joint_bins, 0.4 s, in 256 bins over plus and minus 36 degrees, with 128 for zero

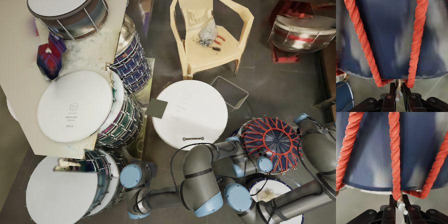R joints -130 -140 -86 -48 96 -157, 449 -793 332, 2 16 -99, 89 44 8, 14. L joints -155 -143 -83 -40 97 -12, 219 -428 333, 14 -5 -99, -79 -61 -8, 14. Camera 108 15 1541, 30 13 -94, 17 -98 -8

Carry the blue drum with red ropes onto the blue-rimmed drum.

128 119 129 136 128 128 1 128 119 130 135 128 128 0
